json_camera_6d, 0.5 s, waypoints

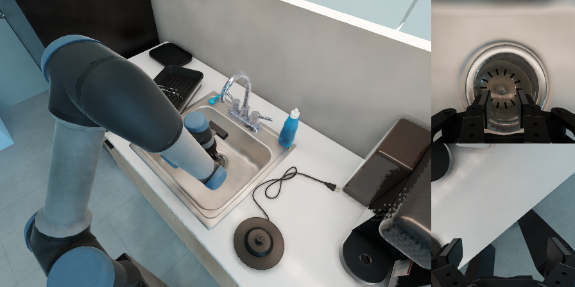R 304 311 314, 2 63 78, 5 78 -63, 85. L -11 59 1010, 19 45 87, 70 56 -45, 26. Camera 746, -1 -62 -79
{"right": {"position": [0.304, 0.311, 0.314], "rotation": [0.998, -0.053, 0.021, 0.054, 0.778, -0.626], "gripper": 0.085}, "left": {"position": [-0.011, 0.059, 1.010], "rotation": [0.689, -0.694, 0.210, 0.699, 0.559, -0.446], "gripper": 0.026}}

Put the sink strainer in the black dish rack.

{"right": {"position": [0.304, 0.311, 0.314], "rotation": [0.998, -0.052, 0.021, 0.054, 0.778, -0.626], "gripper": 0.085}, "left": {"position": [-0.004, 0.079, 1.050], "rotation": [0.688, -0.695, 0.208, 0.700, 0.559, -0.445], "gripper": 0.027}}
